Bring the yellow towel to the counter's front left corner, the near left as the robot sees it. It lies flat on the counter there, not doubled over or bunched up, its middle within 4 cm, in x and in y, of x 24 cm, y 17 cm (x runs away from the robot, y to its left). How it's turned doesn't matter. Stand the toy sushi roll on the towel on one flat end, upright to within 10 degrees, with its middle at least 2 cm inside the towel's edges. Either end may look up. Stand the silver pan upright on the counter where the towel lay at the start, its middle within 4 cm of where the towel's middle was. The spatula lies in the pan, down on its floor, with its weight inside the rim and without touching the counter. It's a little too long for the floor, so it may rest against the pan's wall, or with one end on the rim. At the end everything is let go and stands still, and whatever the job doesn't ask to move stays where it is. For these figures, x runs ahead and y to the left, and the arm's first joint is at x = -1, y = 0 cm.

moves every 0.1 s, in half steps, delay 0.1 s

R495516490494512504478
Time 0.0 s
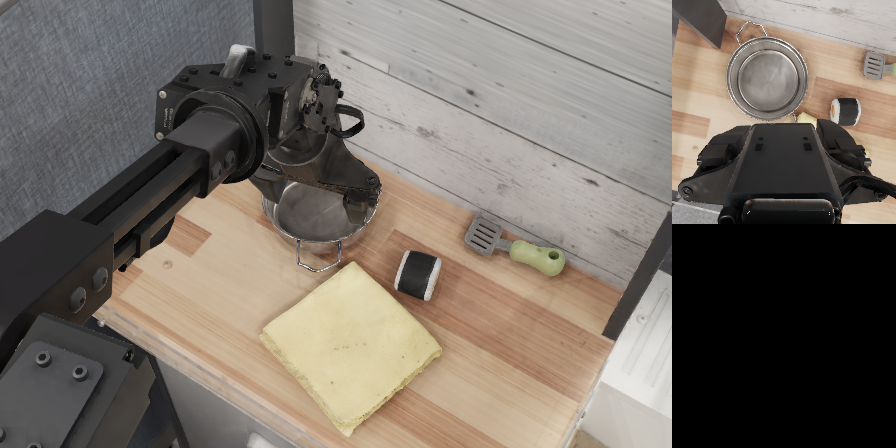C555 R498632347512595528406501535052

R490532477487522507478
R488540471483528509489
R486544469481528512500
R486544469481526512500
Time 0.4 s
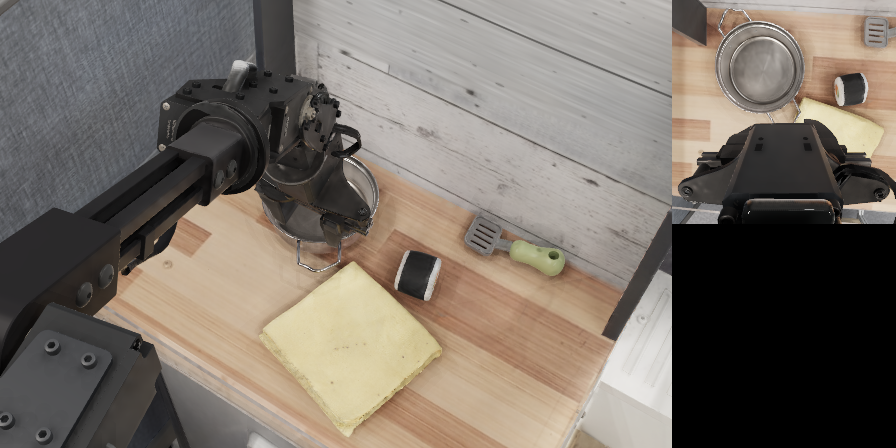C555 R497637343509597522415496552031

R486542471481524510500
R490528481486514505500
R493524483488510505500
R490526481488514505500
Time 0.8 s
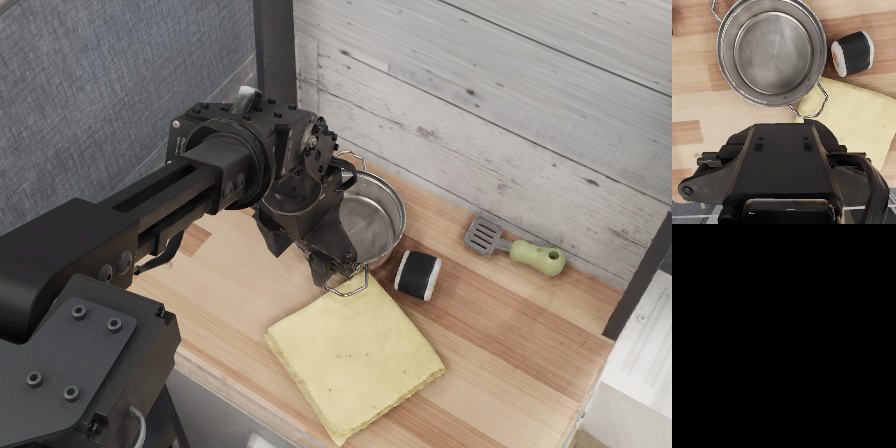C555 R496643340506599514424495565031

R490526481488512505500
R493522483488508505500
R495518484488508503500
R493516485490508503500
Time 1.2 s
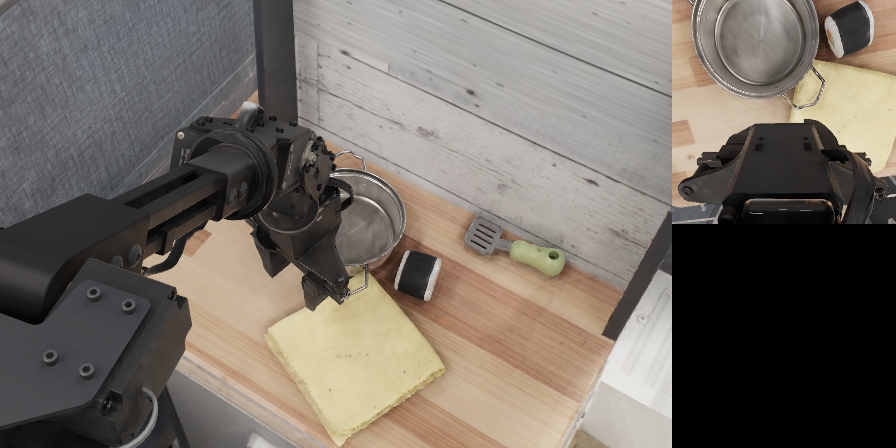C555 R494646337504600508430497572031

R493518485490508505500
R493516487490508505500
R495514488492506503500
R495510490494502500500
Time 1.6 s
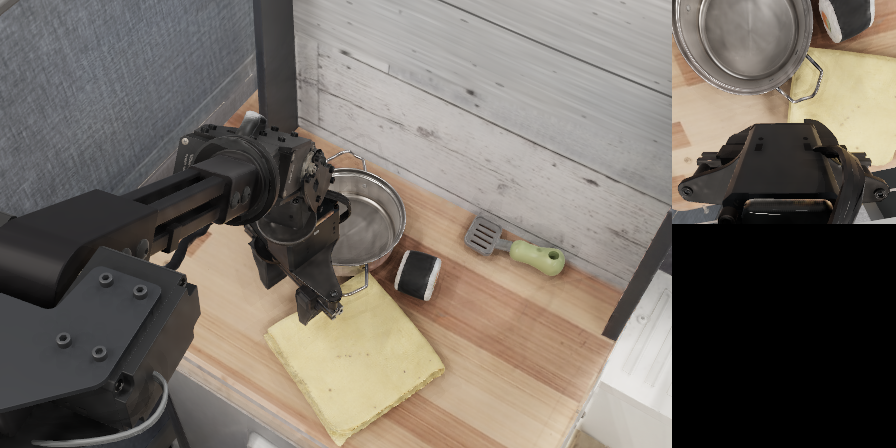C555 R493649336501600505435497576031

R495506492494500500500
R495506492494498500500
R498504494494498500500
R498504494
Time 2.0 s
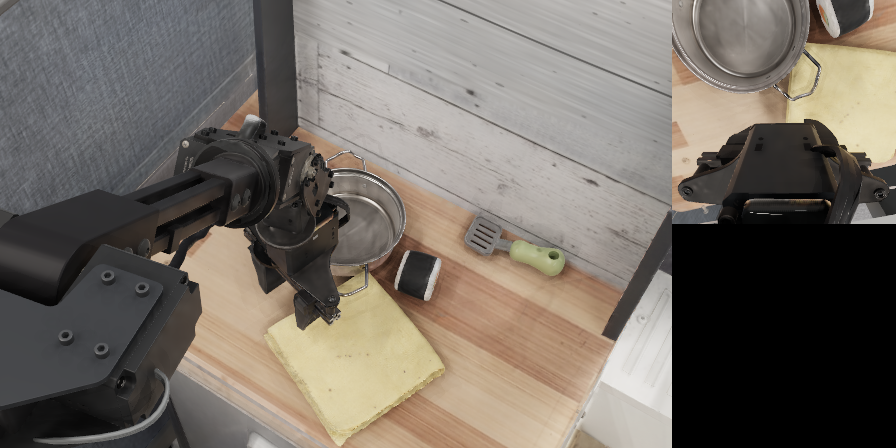C555 R493649335501600504436498577031

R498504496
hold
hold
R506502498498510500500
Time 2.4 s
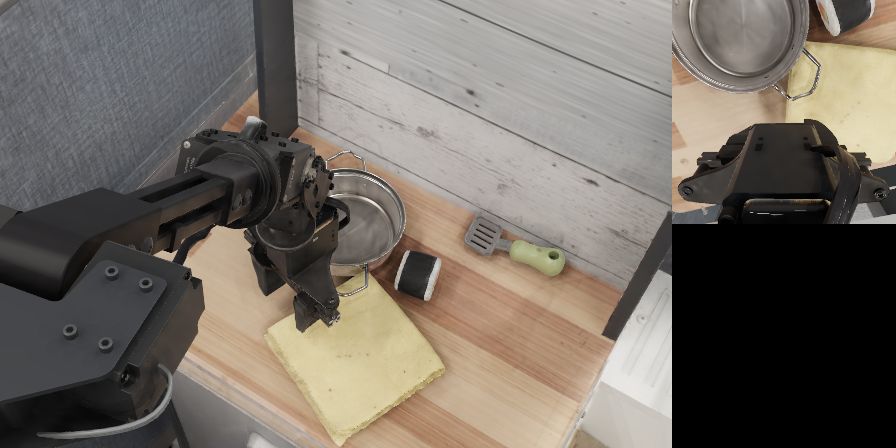C555 R493650335501600503436498577031

R510502499500524500500
R510516499500516500500
R508524499
R506520500
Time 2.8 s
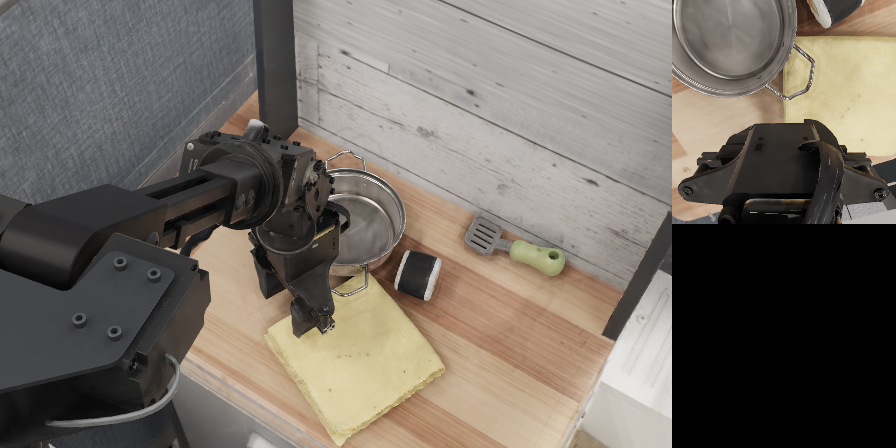C555 R493652334500600502443498582031

R502516498
R502516500
R502510500500498500469
R502508500500498500469
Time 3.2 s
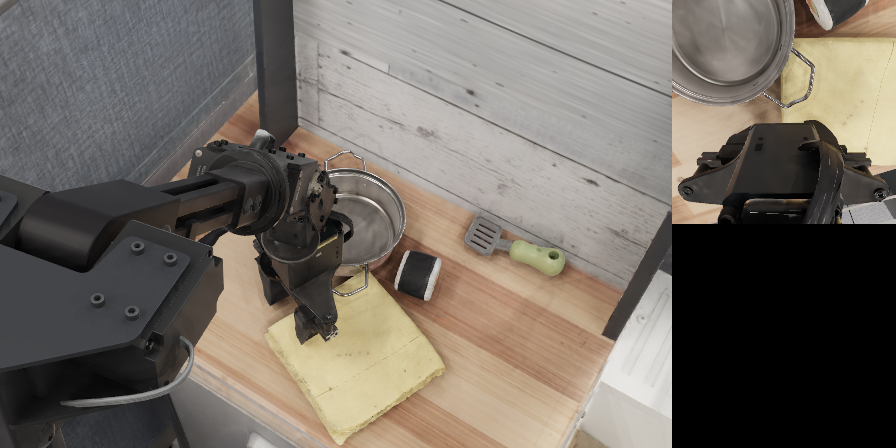C555 R494654334500600502444498583024

R500508498500498500484
R498508496498500500493
R498508498498498500493
R498508496498498500493
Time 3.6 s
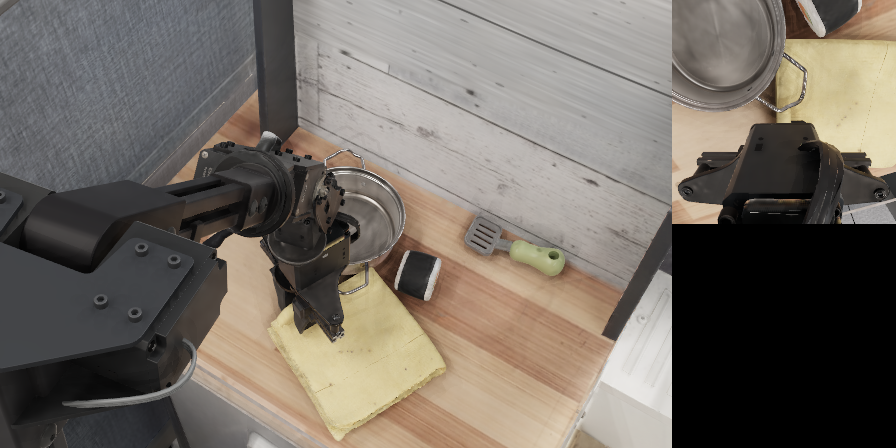C555 R495654335501600503445498583009

R500490500
R498474502
R498480502
R500486504
R500488504
R502488502
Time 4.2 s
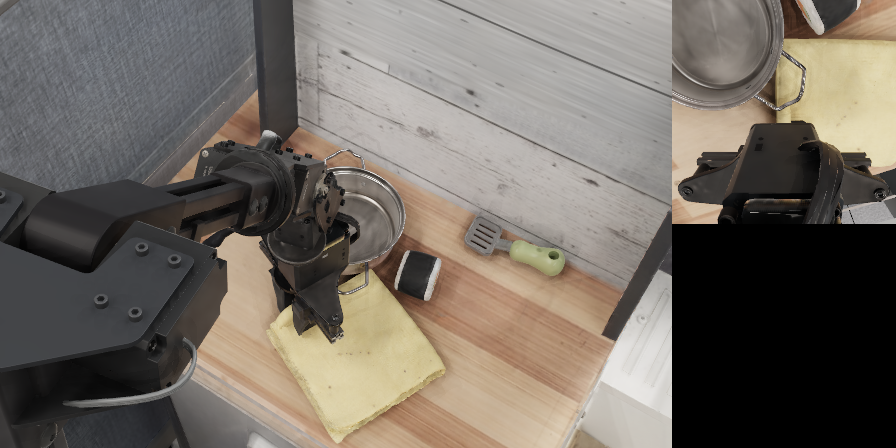C555 R495654334500600502445499583009

R502488504
R502488504
R500490504
R500494502
R502496502
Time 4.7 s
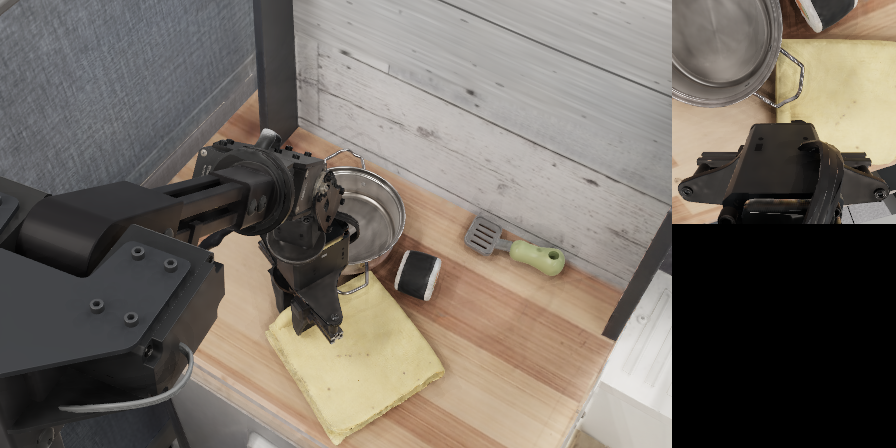C555 R494653334500600501445499583009

hold
hold
hold
R493500489500486500493
R488502477500470500493
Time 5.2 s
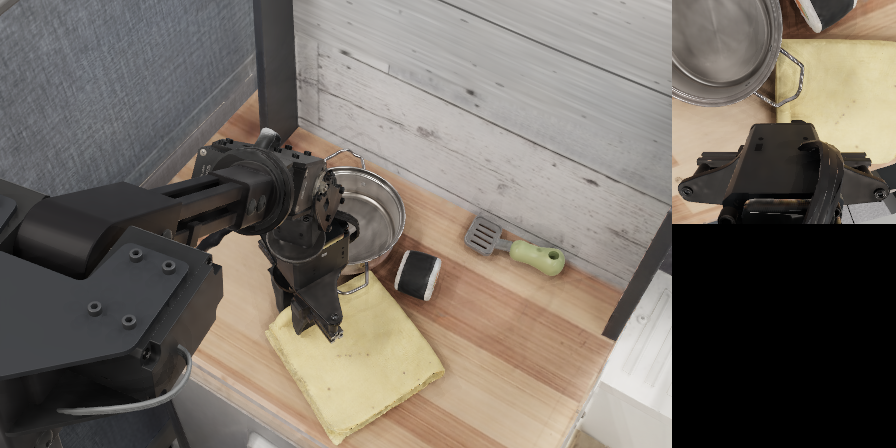C555 R494653334500600501444499583009

R484502475502464500493
R482504475500466500493
R471504488500470500493
R460504501502474500493
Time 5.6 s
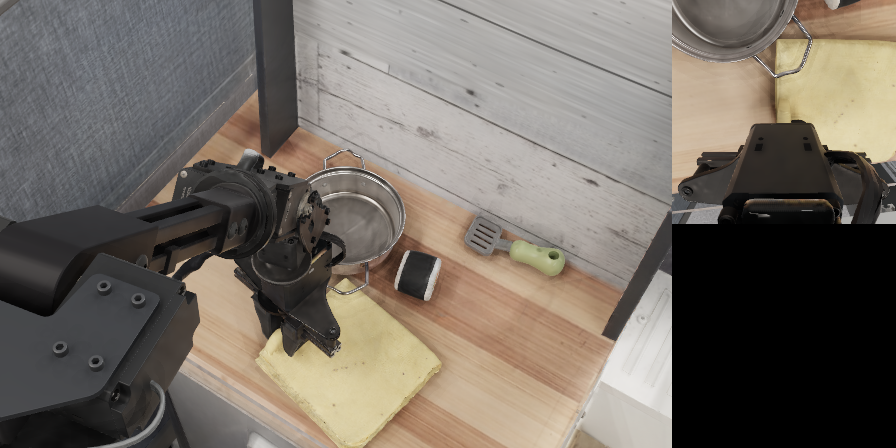C555 R492653329500600500427500568009

R445502518502480500493
R436500533502486500493
R444502533502490500493
R445504534500494500493
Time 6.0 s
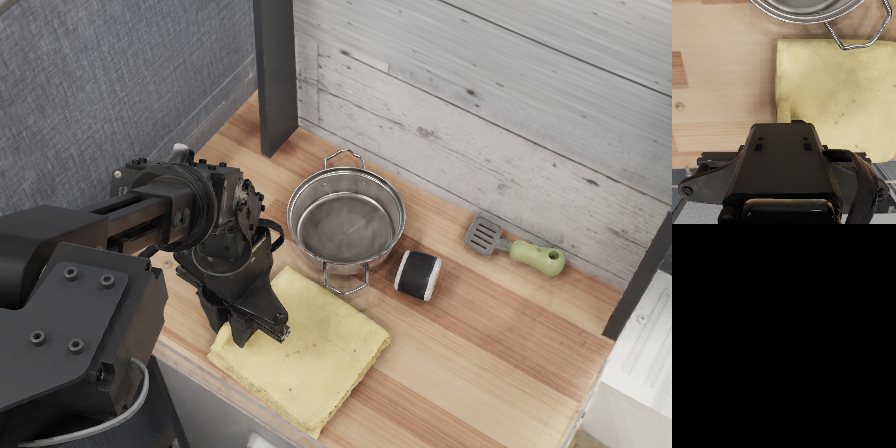C555 R481653332500600501419500558009

R441506537
R447506536
R447508534
R445510536
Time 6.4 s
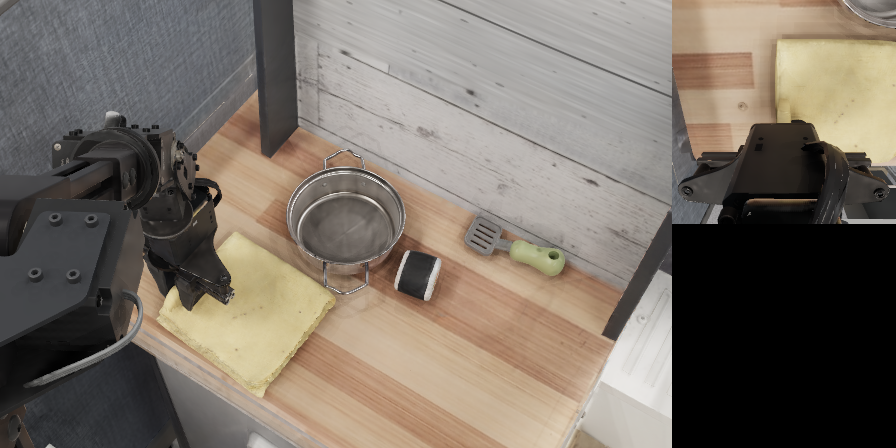C555 R471653339500600502418498558009

R450510532
R462510523
R470510520
R481508512
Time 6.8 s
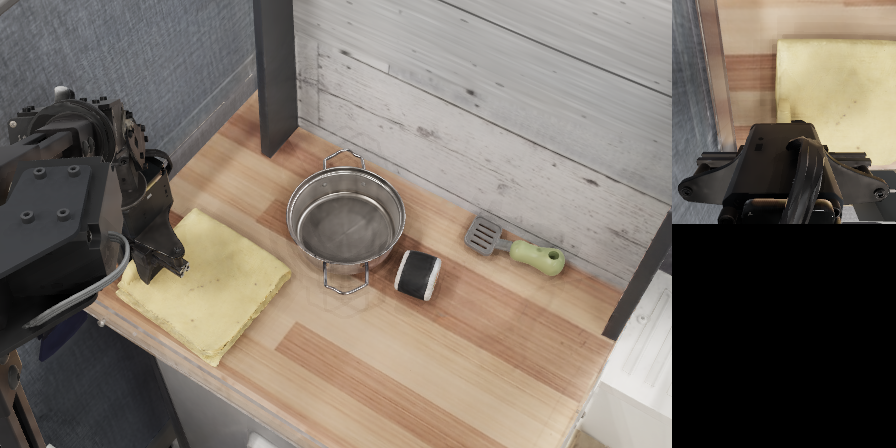C555 R462654345499600502418498558009

R492506503500498500514
R498504500500500500513
R498506500498500500509
R498506500
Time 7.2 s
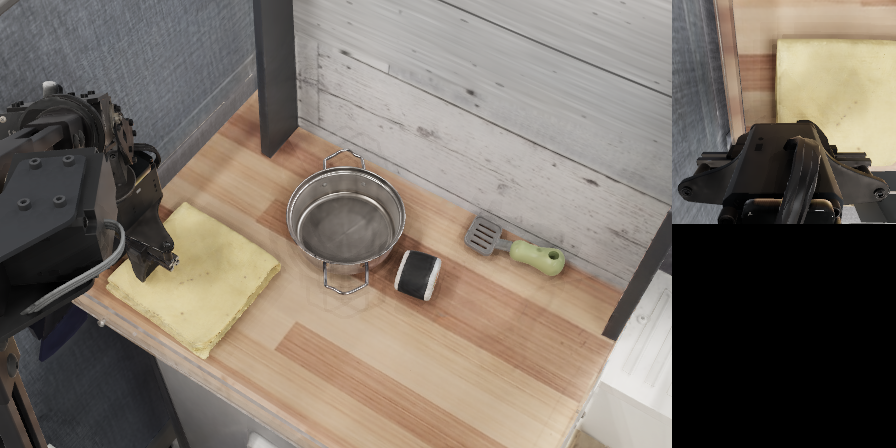C555 R461654346499600502418498557020

R498506500
R500504500
R500476502
R502448502
R502460502
R500478506506500500500
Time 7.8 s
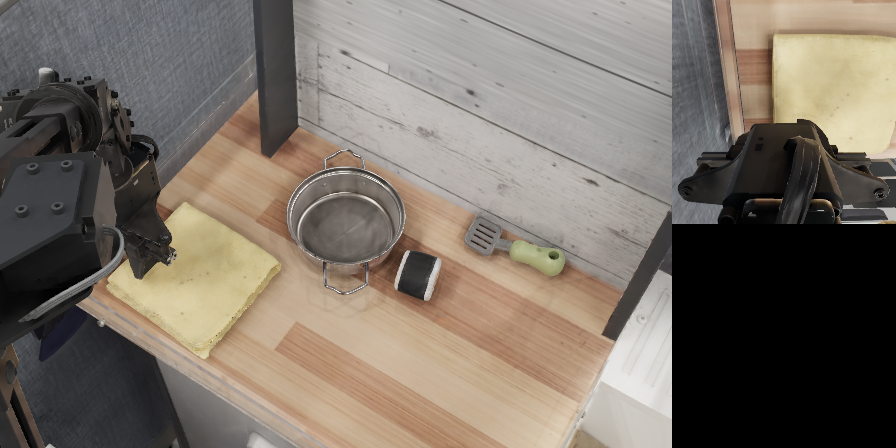C555 R461650346500600499418500557020

R502492502
R500494502
R500494502
R500494502
R500496502
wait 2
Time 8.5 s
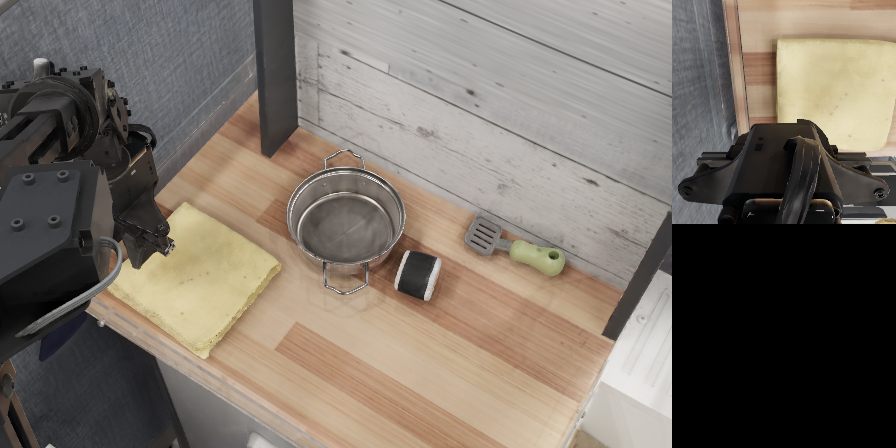C555 R461649346499600500418499557020

hold
hold
R522492498499514508532
R542486497495528514532
R552484496495532514518
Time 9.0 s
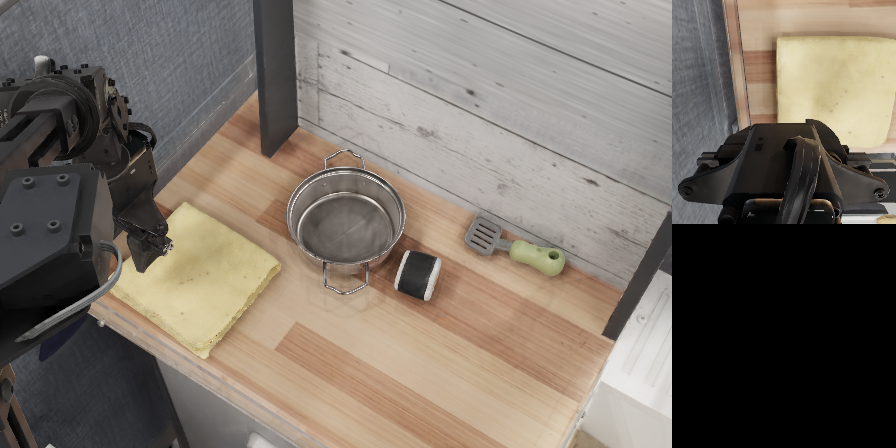C555 R462648346497600500421498561041

R560486497495534514500
R556488498495534516500
R556492498495532516500
R558494497495532514500
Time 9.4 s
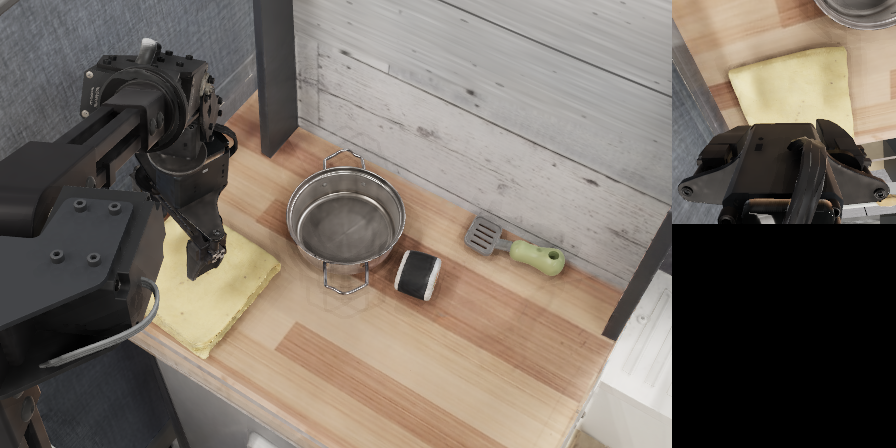C555 R472645345485599498438493578051

R558496497495534514500
R558502495495534516500
R558504495495534516500
R558508493493532517500
